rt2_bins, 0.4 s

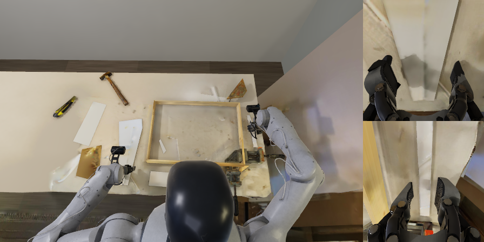R 552 -369 23, 18 2 -98, 9 -100 0, 37. L 313 347 19, 35 1 -94, 2 -100 -1, 88. Camera 40 21 1161, 44 2 -90, 3 -100 -1

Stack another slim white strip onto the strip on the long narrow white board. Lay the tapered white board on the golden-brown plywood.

0 129 128 128 128 128 128 181 128 128 128 128 128 128 71
